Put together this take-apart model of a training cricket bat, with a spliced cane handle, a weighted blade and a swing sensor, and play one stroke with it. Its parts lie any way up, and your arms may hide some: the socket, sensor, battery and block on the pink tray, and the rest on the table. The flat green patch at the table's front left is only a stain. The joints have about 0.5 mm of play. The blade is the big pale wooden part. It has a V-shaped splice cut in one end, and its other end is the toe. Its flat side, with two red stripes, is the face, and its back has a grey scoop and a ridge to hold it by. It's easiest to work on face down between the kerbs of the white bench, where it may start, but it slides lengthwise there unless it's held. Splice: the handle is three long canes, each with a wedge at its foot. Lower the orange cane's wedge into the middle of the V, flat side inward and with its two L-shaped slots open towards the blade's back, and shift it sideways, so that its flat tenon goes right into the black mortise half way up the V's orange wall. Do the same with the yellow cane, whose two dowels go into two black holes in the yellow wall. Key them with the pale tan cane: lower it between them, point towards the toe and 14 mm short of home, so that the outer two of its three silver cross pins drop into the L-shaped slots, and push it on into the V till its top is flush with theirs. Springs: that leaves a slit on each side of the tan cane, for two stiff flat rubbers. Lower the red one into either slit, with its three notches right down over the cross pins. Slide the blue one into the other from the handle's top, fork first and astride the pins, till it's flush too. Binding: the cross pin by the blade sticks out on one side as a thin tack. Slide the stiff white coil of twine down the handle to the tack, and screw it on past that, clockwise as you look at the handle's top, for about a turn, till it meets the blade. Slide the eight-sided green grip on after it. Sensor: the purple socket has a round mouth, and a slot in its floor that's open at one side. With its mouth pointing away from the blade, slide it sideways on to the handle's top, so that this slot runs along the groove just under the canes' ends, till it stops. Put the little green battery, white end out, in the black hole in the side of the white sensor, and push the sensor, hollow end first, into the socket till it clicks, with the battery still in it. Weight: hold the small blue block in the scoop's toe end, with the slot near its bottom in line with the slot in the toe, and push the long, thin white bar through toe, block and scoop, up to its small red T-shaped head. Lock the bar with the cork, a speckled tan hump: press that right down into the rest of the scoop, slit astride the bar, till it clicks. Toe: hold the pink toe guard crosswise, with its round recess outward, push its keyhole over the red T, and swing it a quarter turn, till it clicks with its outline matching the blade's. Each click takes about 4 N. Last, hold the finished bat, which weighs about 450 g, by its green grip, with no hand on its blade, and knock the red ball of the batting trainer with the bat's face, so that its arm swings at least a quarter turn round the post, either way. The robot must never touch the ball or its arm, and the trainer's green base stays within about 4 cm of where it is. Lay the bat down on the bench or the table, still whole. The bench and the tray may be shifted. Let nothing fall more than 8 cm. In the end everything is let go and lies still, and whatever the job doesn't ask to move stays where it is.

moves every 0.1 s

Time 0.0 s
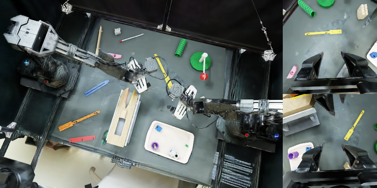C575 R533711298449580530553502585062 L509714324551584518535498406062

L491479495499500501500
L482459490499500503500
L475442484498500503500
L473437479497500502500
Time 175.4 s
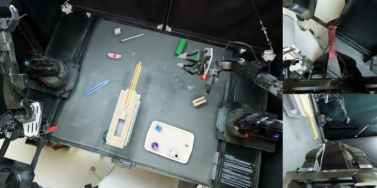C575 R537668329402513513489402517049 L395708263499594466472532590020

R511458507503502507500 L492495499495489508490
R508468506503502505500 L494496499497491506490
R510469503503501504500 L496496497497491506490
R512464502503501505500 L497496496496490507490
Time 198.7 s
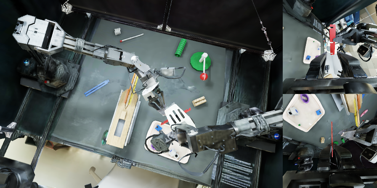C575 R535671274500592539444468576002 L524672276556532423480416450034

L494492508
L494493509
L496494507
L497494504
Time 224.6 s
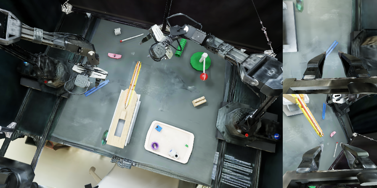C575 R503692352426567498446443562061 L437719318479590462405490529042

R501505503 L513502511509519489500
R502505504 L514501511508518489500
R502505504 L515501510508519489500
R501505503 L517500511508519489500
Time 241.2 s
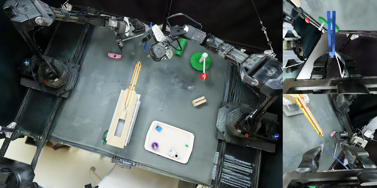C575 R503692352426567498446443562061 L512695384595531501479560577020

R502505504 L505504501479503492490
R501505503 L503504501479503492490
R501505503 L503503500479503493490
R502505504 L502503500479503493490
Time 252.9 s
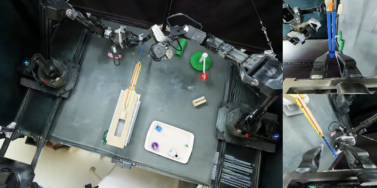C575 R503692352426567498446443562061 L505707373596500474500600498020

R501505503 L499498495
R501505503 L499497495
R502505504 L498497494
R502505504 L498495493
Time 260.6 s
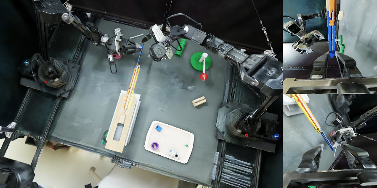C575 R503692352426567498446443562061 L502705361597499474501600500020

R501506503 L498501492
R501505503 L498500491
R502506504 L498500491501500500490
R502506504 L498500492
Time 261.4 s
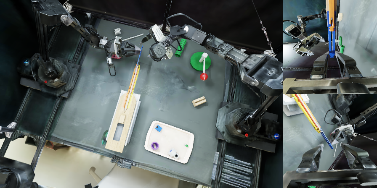C575 R503692352426567498446443562061 L501705358597500475500600501020

R501506503 L500501498
R501505503 L500501498
R502506504 L500501498
R502506504 L500501498
R501506503 L500501498
R501505503 L500500498
R502506504 L500501498
R502506504
R501506503
R501506503
R502506504
R502506504
R502506503
R501506503
R501506503
R501506503
R502506504
R502506504
R501505503
R501505503
R501505503
R502505503
R498494490504495496494
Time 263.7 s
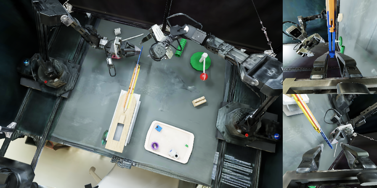C575 R503692352427568498446443562060 L501705357597500474501600501020

R494483477509490493494
R488475466513486492489
R483473460515484492492
R488483473510489495495
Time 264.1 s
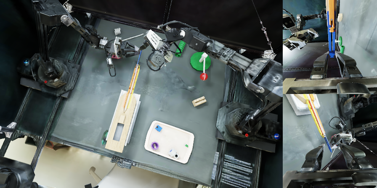C575 R500687342434575497432442545049 L501705357597500474501600501020

R490485476510490495492
R490484475512489493492
R487482467514486492488
R484483461515484492492
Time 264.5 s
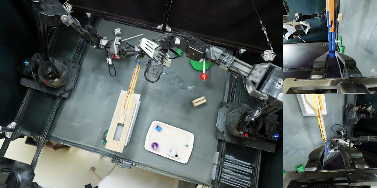C575 R498683332442581499422444527037 L501705357597500474501600501020

R485485461515485492489
R486487463515485492492
R486489464515485492488
R486491464515485492492
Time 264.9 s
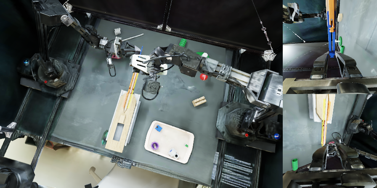C575 R494680318452588505412452499022 L501705357597500474501600501020

R486492464515485492489
R486495465515485491492
R486498465515485491490
R485503464514485491493
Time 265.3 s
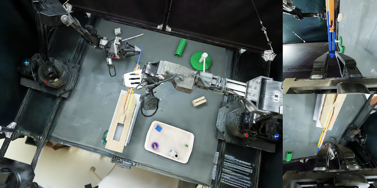C575 R491678306459590511410462478010 L501705357597500474501600501020

R485506464514486490488
R485508464515486490492
R485509463515485491500
R485510463515485491500
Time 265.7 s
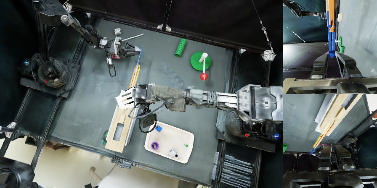C575 R487679294466592520412477458000 L501705357597500474501600501020

R485512464515485490500
R485514465515484490500
R485516464515484490500
R485516463516484491500
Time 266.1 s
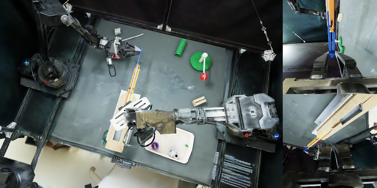C575 R483684282473591530420495441000 L501705357597500474501600501020

R486518463516484490500
R487518465515485491500
R490513476510489494500
R491512481509491495500
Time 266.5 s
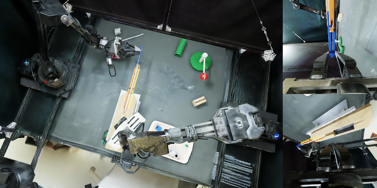C575 R479689271476589538430511430000 L501705357597500474501600501020

R491513483509492495500
R492512486508493496500
R494511484506493497500
R495509488506494497500
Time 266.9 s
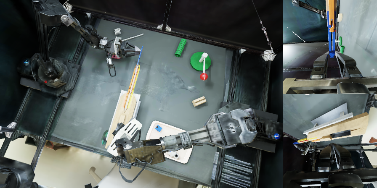C575 R478693266477587543435519426000 L501705357597500474501600501020

R494508490505495497500
R495505493504496498500
R496505494504496499500
R496506493504496499500
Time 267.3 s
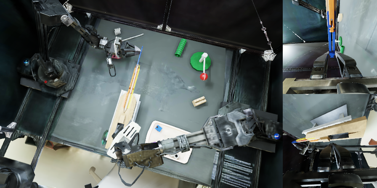C575 R477695265477586545437523425000 L501705357597500474501600501020

R496507491504495498500
R496507491504495498500
R496505492504496498500
R497503495503497499500
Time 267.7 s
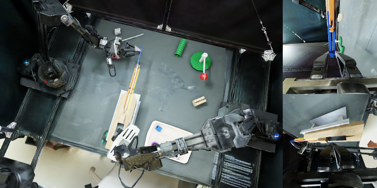C575 R476697263478586546440525424000 L501705357597500474501600501020

R497501497502498500500
R498501497
R498501497
R498501498
R498501498
R498501498
R498501498
R498501498
R498501498
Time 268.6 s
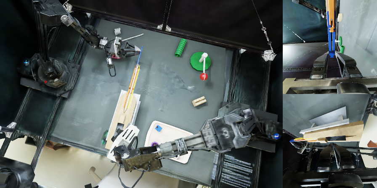C575 R476697263477585547440526424000 L501705357597500474501600501020

R499501498
R499501497
R499500498
hold
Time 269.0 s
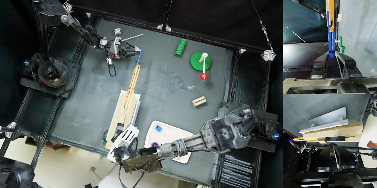C575 R476697262477585547441526424000 L501705357597500474501600501020

hold
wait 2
R501505503
R502509507501500499500
R503512510
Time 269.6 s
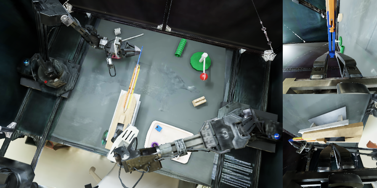C575 R476698262476585547442527423000 L501705357597500474501600501020

R505514512
R505511514
R504507515500503500500
R504502516500503500500
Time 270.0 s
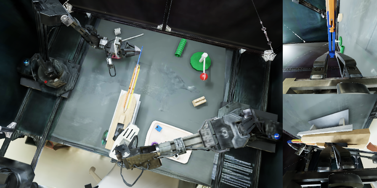C575 R476703264478585548443529423000 L501705357597500474501600501020

R504499514
R504496513
R504494513
R503493513
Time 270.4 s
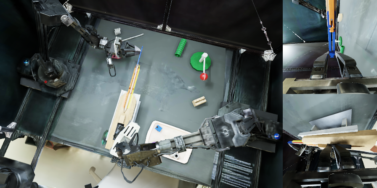C575 R477704267478585548443529423000 L501705357597500474501600501020

R504493513
R504493513
R503493514
R503493513
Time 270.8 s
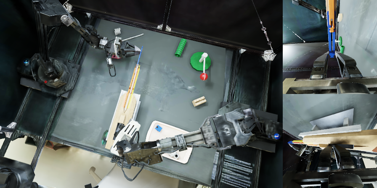C575 R478704268478585548443529423000 L501705357597500474501600501020

R504494515
R504494516
R504494517
R504494515
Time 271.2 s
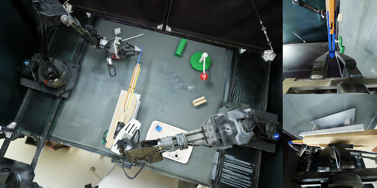C575 R478704269478585548443528423000 L501705357597500474501600501020

R503494514
R503495513
R503494512
R502494512
R502495512
R502495512
R502495512
R502495512
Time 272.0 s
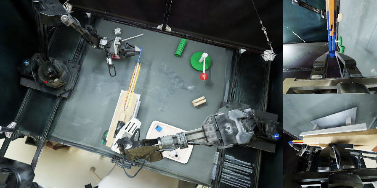C575 R478704271478585548442528423000 L501705357597500474501600501020

R503495510
R502497506
R501498501
hold
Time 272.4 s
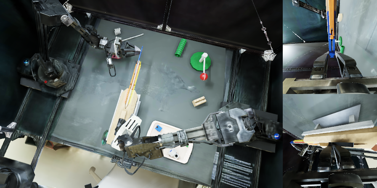C575 R479703273478585548441528424000 L501705357597500474501600501020

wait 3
L499500498
L499499496
L498500493
L498499492
L498498492
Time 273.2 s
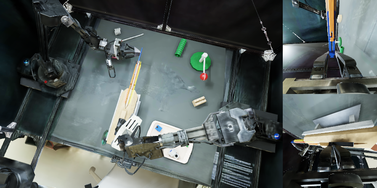C575 R479702273478585548441528424000 L500706355597500474500600501020

L498497493
L497496493
L497495493
L498495493
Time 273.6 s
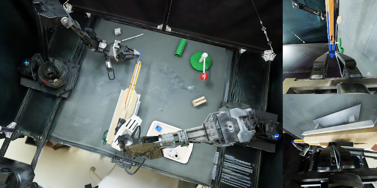C575 R479702273478585548441528424000 L499706353597501474500600500020

L498495493
L498496492
L498496491
L498495494
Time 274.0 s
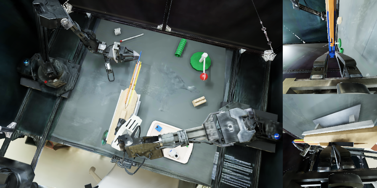C575 R479702273478585548441528424000 L499706351597501475500600500020

L499495496
L499496498
L499496499
L499496500
L499496500
L499496500
L499496500
L499496500
L499496500
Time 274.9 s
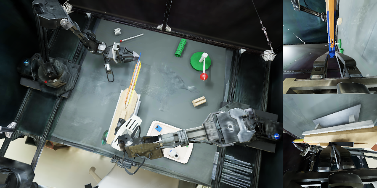C575 R479702273478585548441528424000 L499705350597500474500600501020

L500497500
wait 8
L499499498
L498499495
L498499492
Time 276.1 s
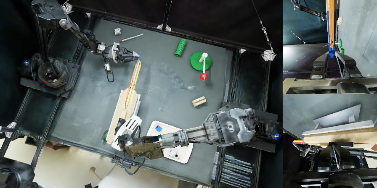C575 R479702273478585548441528424000 L498705350597500475500600502020

L498499491
L498499489
L498499489
L498500490
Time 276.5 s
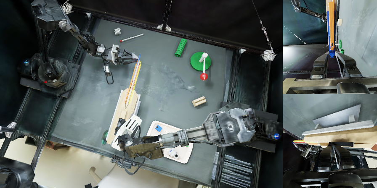C575 R479702273478585548441528424000 L498705347597500475500600502020

L497500491
L497500491
L498499491
L498500490
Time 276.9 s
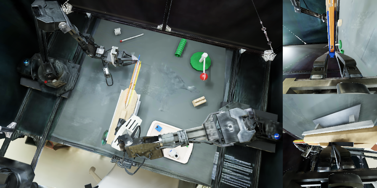C575 R479702273478585548441528424000 L497705345597500476500600502020

L497500488
L497500487
L497499490
L498499492
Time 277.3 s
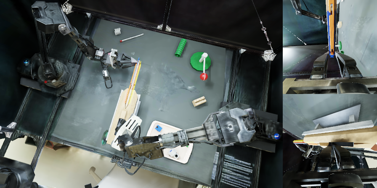C575 R479702273478585548441528424000 L496705342597500475500600502020

L498500492
L498500492
L498500492
L498500493
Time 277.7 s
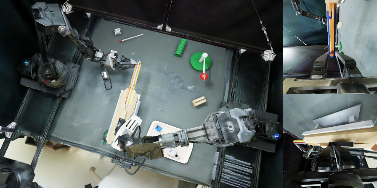C575 R479702273478585548441528424000 L496705340597500475500600502020

L498500494
L498500493
L498499493
L498500492
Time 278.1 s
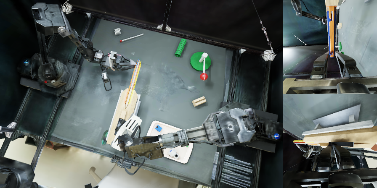C575 R479702273478585548441528424000 L496704339597500475500600502020

L498500493
L498501494
L499500496
L499500497
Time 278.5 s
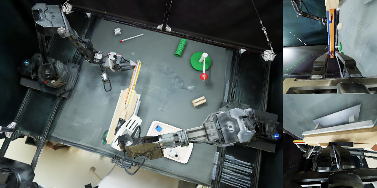C575 R479702273478585548441528424000 L495704338597500475501600502020

L499500497
L499500497
L499501497
L499501497
L499501497
L499501497
L499501497
L499501497
L499501497
L499501497
L500500500
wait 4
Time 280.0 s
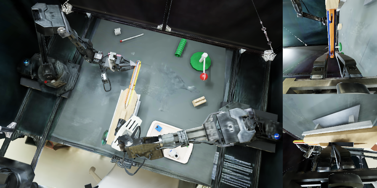C575 R479702272478585548441528424000 L495704338597500475501600502020

hold
L501501501
L501502501
L501502502
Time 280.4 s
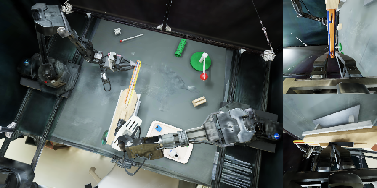C575 R479702272478585548441528424000 L495704338597500475501600502020

L500503501500499500514
L501503501
L501502501500499500496
L501503502500499500488
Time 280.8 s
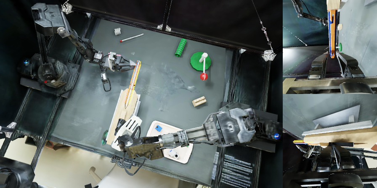C575 R479702272478585548441528424000 L495704338597499474501600502024

L501503502500499500493
L501504502
L501503502
L501503502
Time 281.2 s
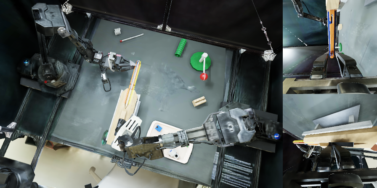C575 R479702272478585548441528424000 L495704338597499474501600501021

L501503502500499501511
L501503502500499501511
L501503502500499500507
L501502503
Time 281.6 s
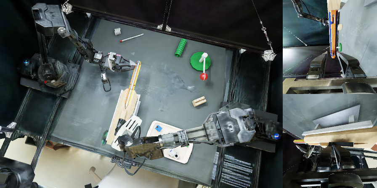C575 R479702272478585548441528424000 L495704337597499474501600501031

L501503503
L501504503
L501503503
L501504503
L495504505
L491504506
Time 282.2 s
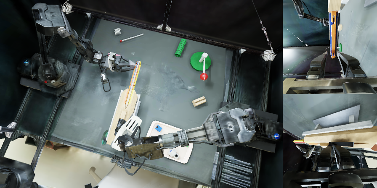C575 R479702272478585548441528424000 L494704337596499473502600501032

L488504507
L489504509501497501500
L490504510501497501500
L491503509501497501500
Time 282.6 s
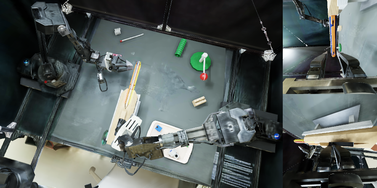C575 R479702272478585548441528424000 L491704337596499473501600501032

L491502510501497501500
L492501509
L494502509
L497502508
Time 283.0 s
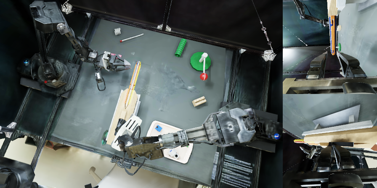C575 R479702272478585548441528424000 L489704338596500473501600501032

L498502506
L499502507
L499502507
L499502507
L500502507501497500500
L500502507501497500500
L499502507
L499502507
L499502507
L500502507501497500500
L500503507501497500500
L500503507501497501500
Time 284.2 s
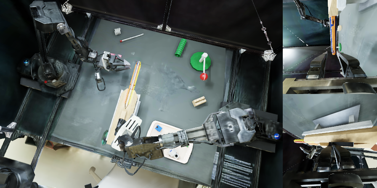C575 R479702272478585548441528424000 L488704338596499473502600501032

L500504507501497501500
L499504507
L500503507
L500503507
L500503507
L499503507
L499503507
L499503506
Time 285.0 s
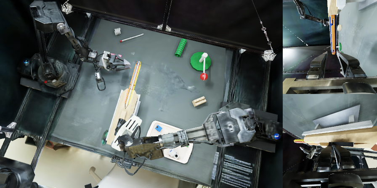C575 R479702272478585548441528424000 L488704338596499473501600502032

L500503505
L500503505
L500503504
L499503503
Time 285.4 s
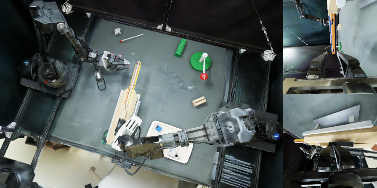C575 R479702272478585548441528424000 L488704339597499474502600502032

L499503503
L492501509501496503500
L485499515502493504500
L485496523504487507500
L488494528505483510500
